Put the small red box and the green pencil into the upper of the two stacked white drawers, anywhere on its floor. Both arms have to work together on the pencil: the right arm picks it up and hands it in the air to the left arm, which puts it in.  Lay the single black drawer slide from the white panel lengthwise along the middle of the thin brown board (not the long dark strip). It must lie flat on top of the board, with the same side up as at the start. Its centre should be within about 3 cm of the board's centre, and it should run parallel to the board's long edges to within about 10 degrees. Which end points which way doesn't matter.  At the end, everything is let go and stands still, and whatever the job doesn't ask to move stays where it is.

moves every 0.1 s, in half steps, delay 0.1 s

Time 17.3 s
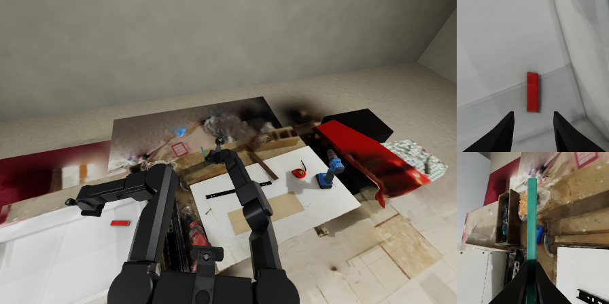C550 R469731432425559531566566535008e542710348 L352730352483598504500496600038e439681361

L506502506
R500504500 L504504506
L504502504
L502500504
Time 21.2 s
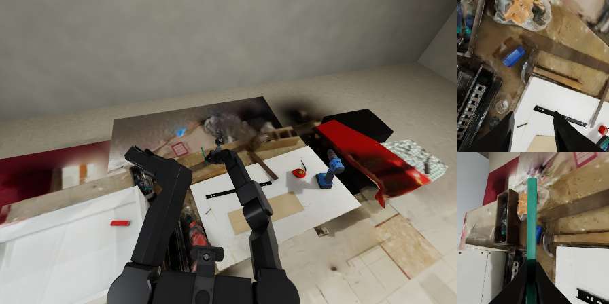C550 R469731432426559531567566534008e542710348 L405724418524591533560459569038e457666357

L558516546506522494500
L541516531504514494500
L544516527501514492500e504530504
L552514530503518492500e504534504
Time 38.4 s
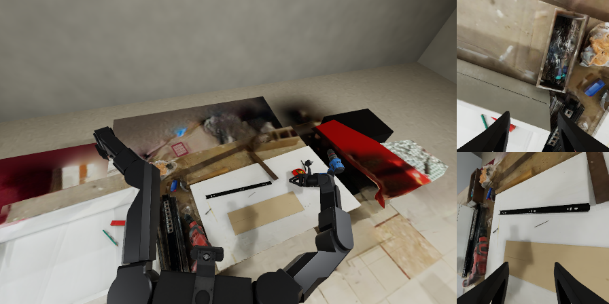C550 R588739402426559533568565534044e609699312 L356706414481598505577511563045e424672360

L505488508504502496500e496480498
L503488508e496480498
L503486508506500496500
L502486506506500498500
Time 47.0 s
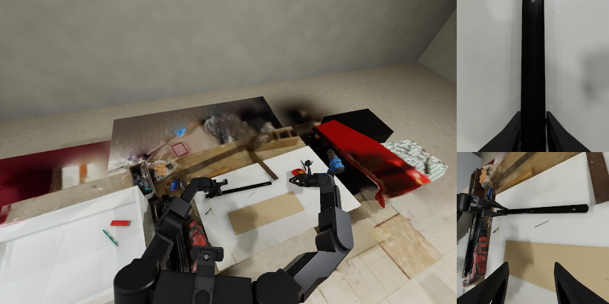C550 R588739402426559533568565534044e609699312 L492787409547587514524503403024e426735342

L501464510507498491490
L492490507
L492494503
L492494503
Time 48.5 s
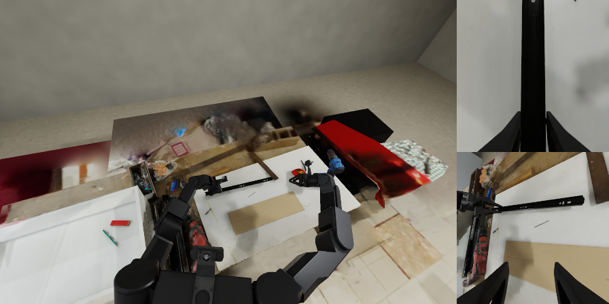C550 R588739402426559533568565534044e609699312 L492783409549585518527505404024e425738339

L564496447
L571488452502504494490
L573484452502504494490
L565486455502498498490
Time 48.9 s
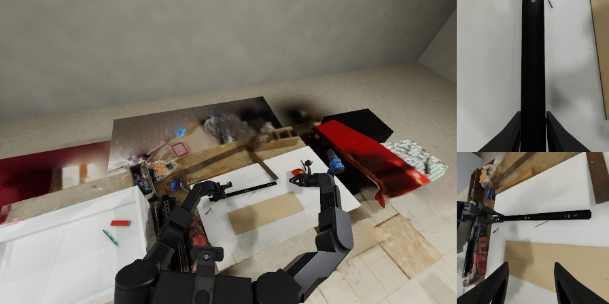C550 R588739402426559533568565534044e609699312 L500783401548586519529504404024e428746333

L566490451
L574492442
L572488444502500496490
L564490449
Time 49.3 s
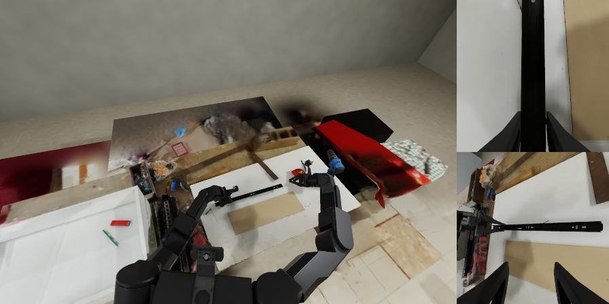C550 R588739402426559533568565534044e609699312 L509782393549585520533503406024e433751328

L570494442e525514482
L572494442502502502490e525508488
L564492445
L567496439502504498490
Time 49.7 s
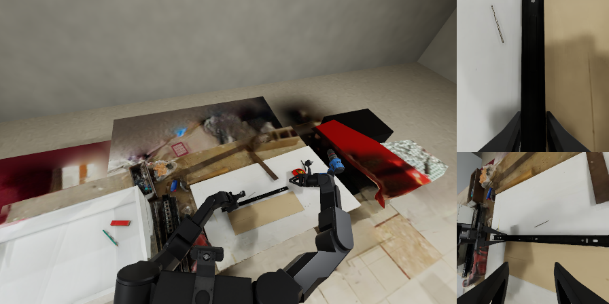C550 R588739402426559533568565534044e609699312 L518782384548585521534504406024e438754323

L573502436500502498490
L564502445e525504490
L555516456502504500490e514498501
L541530465
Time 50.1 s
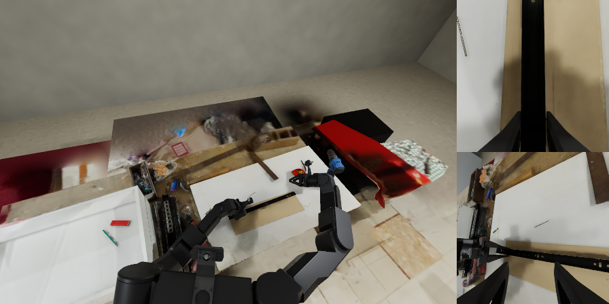C550 R588739402426559533568565534044e609699312 L529784374550584521535502406024e442757319

L522542478
L515552481
L509548487496502504490
L507536489e495490514
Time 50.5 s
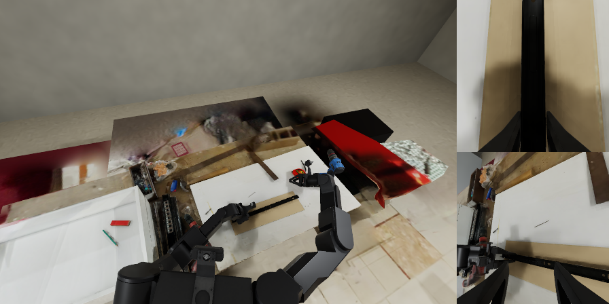C550 R588739402426559533568565534044e609699312 L531791373550584522535503406024e442757319

L507520491500502504518e495490516
L504510494502506506518
L498500506502502504516
L498500506
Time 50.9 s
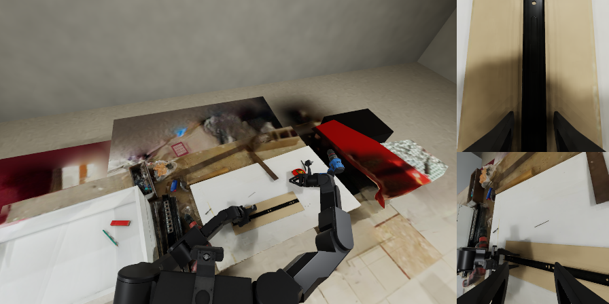C550 R588739402426559533568565534044e609699312 L532794371550584521535502406040e442757320

L498500506
L498500506
L500500506
L500488504
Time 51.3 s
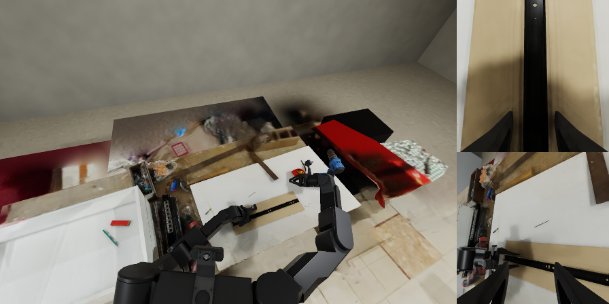C550 R588739402426559533568565534044e609699312 L532793372550584521535503406040e442756320

L500476500
L502444500
L506416502
L509396509506500494500e494480529
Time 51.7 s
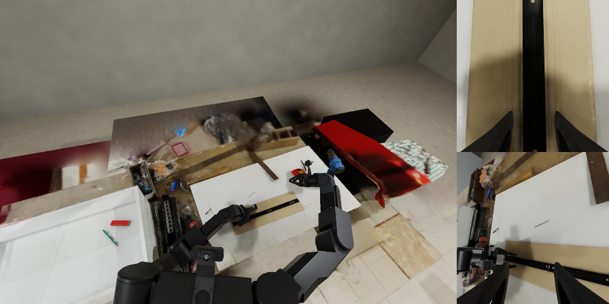C550 R588739402426559533568565534044e609699312 L531788370546587519533503406040e442755322

L509390511506498494500e493472539
L505428508508502497500
L508470497504502496500
L503500492
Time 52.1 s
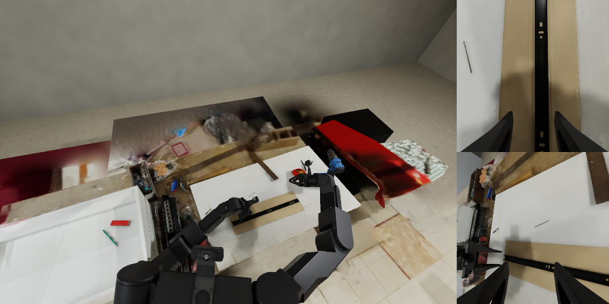C550 R588739402426559533568565534044e609699312 L532773373548584523535505407040e441752326

L503504492
L503504492
L503504492
L503504492
L501504492
L501504492
L502502494
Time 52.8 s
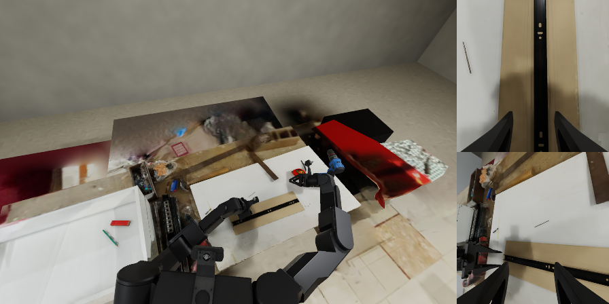C550 R588739402426559533568565534044e609699312 L532773373549585522535505406040e441752326

hold
hold
hold
hold
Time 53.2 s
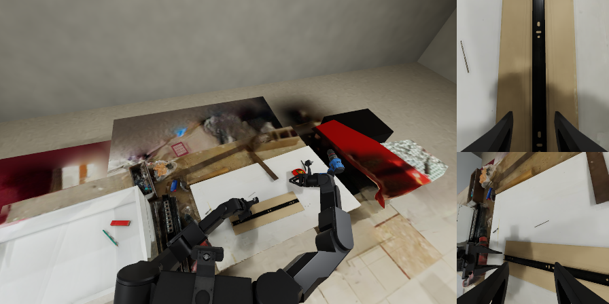C550 R588739402426559533568565534044e609699312 L532773372549585522535504406040e441752326

hold
hold
hold
hold
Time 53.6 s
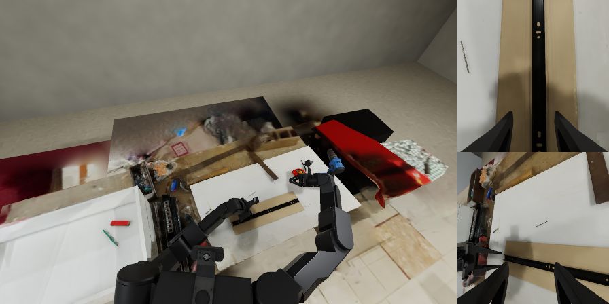C550 R588739402426559533568565534044e609699312 L532773372549584522535504406040e441752326

hold
hold
hold
hold
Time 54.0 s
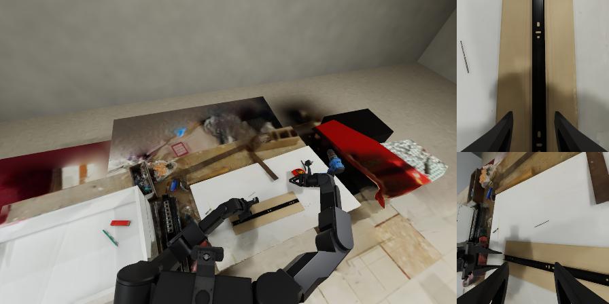C550 R588739402426559533568565534044e609699312 L532773372549585522535504406040e441752326

done
